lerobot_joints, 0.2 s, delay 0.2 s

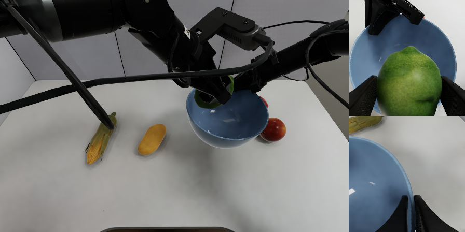R joints -5 110 -75 54 62 -92, 402 -175 188, 17 71 -68, 89 -40 -20, 5. L joints -51 103 -92 -15 46 21, 288 -92 282, 24 -58 -78, -90 -43 4, 67. Camera -5 -10 533, 65 0 -76, -1 -100 0
{"right_j1.pos": -5.1, "right_j2.pos": 109.8, "right_j3.pos": -74.9, "right_j4.pos": 53.9, "right_j5.pos": 61.9, "right_j6.pos": -91.9, "right_grip.pos": 5, "left_j1.pos": -51.0, "left_j2.pos": 103.5, "left_j3.pos": -91.6, "left_j4.pos": -14.9, "left_j5.pos": 45.7, "left_j6.pos": 20.7, "left_grip.pos": 67}

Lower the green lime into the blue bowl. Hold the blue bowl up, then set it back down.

{"right_j1.pos": -5.2, "right_j2.pos": 109.1, "right_j3.pos": -75.2, "right_j4.pos": 53.7, "right_j5.pos": 62.5, "right_j6.pos": -91.1, "right_grip.pos": 0, "left_j1.pos": -50.0, "left_j2.pos": 106.9, "left_j3.pos": -93.6, "left_j4.pos": -22.2, "left_j5.pos": 39.6, "left_j6.pos": 31.5, "left_grip.pos": 27}
